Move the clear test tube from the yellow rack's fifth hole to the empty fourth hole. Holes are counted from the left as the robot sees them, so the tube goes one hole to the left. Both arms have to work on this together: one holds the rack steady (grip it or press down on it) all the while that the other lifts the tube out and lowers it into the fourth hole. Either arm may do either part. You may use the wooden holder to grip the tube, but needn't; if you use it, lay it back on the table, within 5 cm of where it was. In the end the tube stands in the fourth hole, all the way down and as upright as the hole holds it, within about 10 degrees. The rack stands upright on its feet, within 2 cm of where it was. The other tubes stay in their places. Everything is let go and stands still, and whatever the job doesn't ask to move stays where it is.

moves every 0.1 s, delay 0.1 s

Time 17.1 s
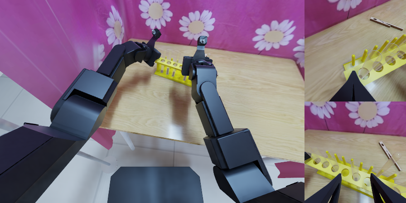C560 R544604361504551586600501495050e571604252 L512616380561560552565500424000e446581288

R501510514 L497511498
R501509512498500501500 L497512497
R499507507498500501486 L496514496
R502504505499501500486 L494517495
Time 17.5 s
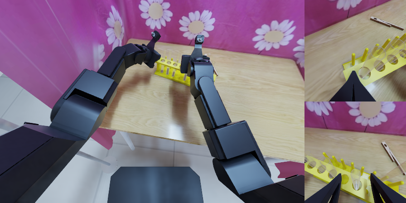C560 R544608366504553585600500495046e571602256 L512618381562558552565499424000e446581288

R501501502499501501460 L494515495
R501500501499501501465 L494513495
R500498501500501501481 L494513495498500502500
R500499501500501501487 L494513495498500502500
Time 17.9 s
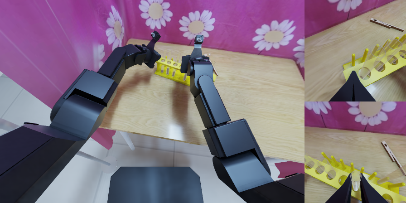C560 R545609367504554584600500495014e571602257 L512618381563557553565500424000e446581288

R500499501500501501487 L494513495498500502500
R500498501500501501487 L494513495498500503500
R500491500501500501490 L494513495498500503500
R500484500 L494512495498499502500
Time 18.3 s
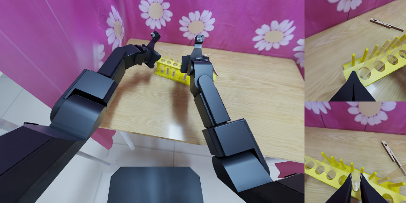C560 R545609367505554584600500495014e571602258 L512618381563557553564500423000e446581288

R501472499503500500490 L494512495498499502500
R501460499505500499490 L495512495
R501467500505500499490e507495507 L495512495498500502500
R500466500504500500490e507494509 L495512495498500502500
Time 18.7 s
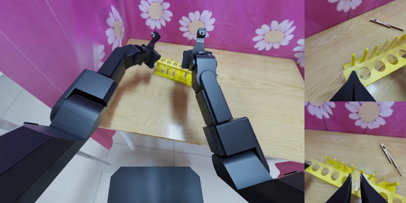C560 R545601367504553585600501494014e571601259 L512618381563557553564500423000e446581288

R500466498 L494512495498500502500
R499466499504499499490 L494512495498499502500
R499465500505499499490 L494512495498499502500
R499469497 L495512495498500502500
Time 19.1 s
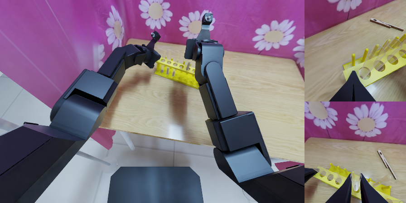C560 R545590367504552585600502494014e572599264 L512618381563557553564500423000e446581288

R493469501502500498490 L495512495
R487473505503500498490 L495512495498499502500
R488486503 L494512495498499502500
R485499502 L495512495498500502500
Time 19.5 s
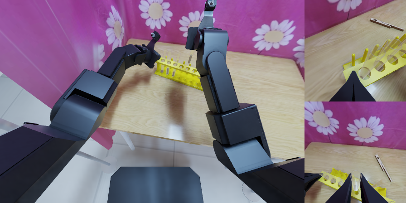C560 R544580368506551586600501493014e571597268 L512618381563557553564500423000e446581288

R487506502 L495512495
R486508503 L495512495498500502500
R490508502 L495512495498499502500
R495507500e504499501 L495512495498499502500
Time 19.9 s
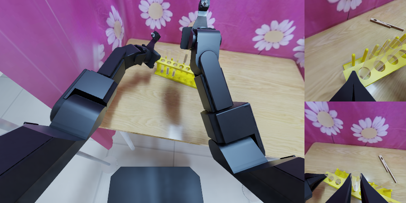C560 R540581369505551586600501494014e568596269 L512618381563557553564500423000e446581288

R497508499e507499500 L495512495e495500499
R497509500 L495512495e495500499
R501510500 L494513495498500502500
R500510499 L495512495497500502500
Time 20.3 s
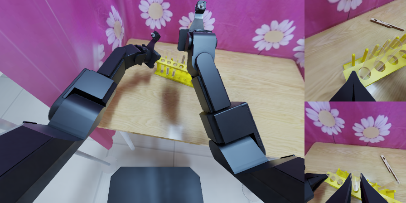C560 R538583369505550587600501494014e569596269 L512618381563557553565500424000e445580288

R500509498 L495512495497500502500
R499507497 L495512495
R499506497 L495512495
R499506497 L495512495
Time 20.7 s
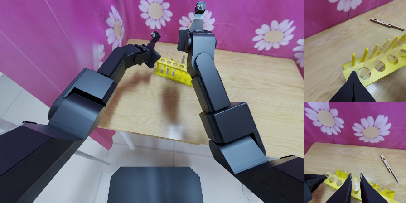C560 R538583370505550587600501494014e569596269 L512618381563557553564500424000e445580288

R499506497 L495512495
R501505498 L495512495
R501504498 L495512495
R501504498 L495512495
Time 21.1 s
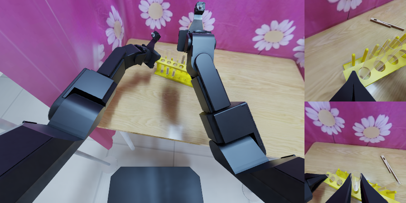C560 R538584370505550587600501494014e569596269 L512618381563557553564500424000e445580288

R500503498 L495512495
L495512495
L495512495
L495512495
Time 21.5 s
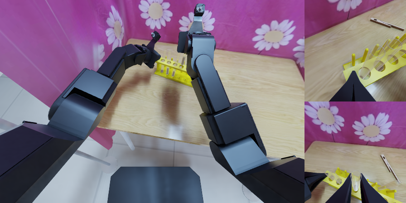C560 R538585369505550586600500494014e569597269 L512618381563557553564500424000e445580288

L495512495
R499502501 L495512495
R498505502 L495512495
R498509501 L495512495
R498512500 L495512495
R498518499 L495512495
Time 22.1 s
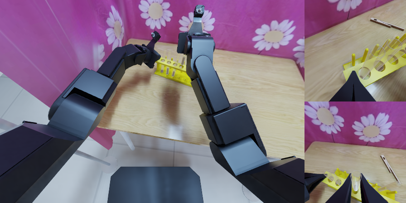C560 R538586370505549587600500494014e569597268 L512618381563557553564500424000e445580288

R498522500 L495512495
R498531499 L495512495
R499533499 L495512495
R499526499e503502495 L495512495
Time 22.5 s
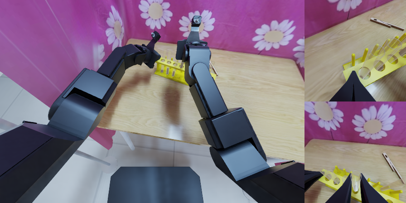C560 R538594370505549587600500494014e569598265 L512618381563557553564500424000e445580289

R499519500e503500498 L495512495
R499514502 L495512495
R501516501 L495512495
R501516499 L495512495
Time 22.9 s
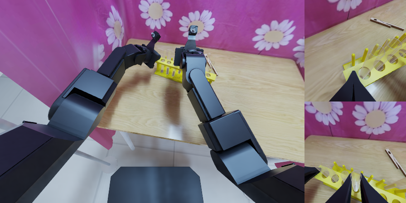C560 R537601370505549587600501494014e570599264 L512618381563557553564500424000e445580289

R500512499 L495512495
R500509500 L495512495
R500508500 L495512495
R500510500 L495512495
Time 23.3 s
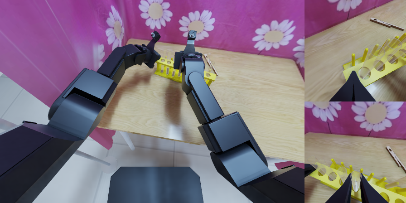C560 R538605370505550587600500494014e570600263 L512618381563557553564500423000e445580289

R500510500 L495512495
R499508500 L495512495
R499504500 L495512495
R499502500e503499502 L495512495
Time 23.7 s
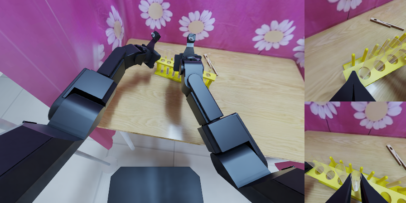C560 R538608370505550586600500494014e570600262 L512618381563557553564500423000e445580289

Re503498502 L495512495
L495512495
R499499502 L495512495
R500499502 L495512495
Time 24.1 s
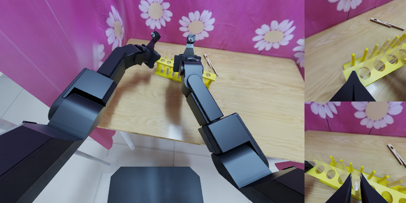C560 R538609370505550587600501494014e570600262 L512618381563557553564500423000e445580289

L495512495
L495512495
L495512495
L495512495
L495512495
L495512495
L495512495
L495512495
R500500500500500500514 L495512495
R500501499500500500514 L495512495
R499500499500500500512 L495512495
R498495500 L495512495
R498494500 L495512495
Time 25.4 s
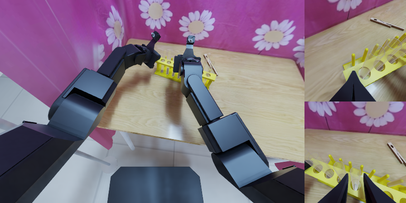C560 R538610370505551586600500494026e570600262 L512618381563557553564500423000e445580289

R500495500 L495512495
R500497500 L495512495
R499492493 L495512495
R498489486 L495512495
R498484477 L503502500
R500486469 L510491504
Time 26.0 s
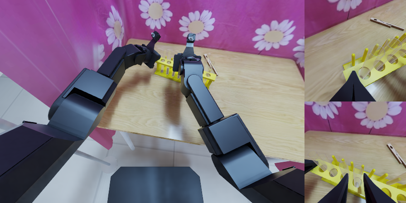C560 R537606367505551586600501494026e570601261 L512618381562558553564500423000e445580289

R501485469 L509479503
R501485475 L505470501
R500487482 L505465501503500496500
R502493489 L501464501505500495500
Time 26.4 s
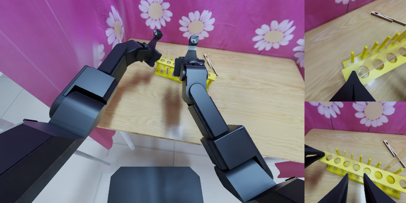C560 R536601357505551586600501494026e572603255 L512617380558565549564500424000e446579289

R502498493 L497465501505500495500
R504500494 L496467501505500496500
R500500500500500500500 L500500500500500500500 B500500500
R500500500 L500500500500500500500
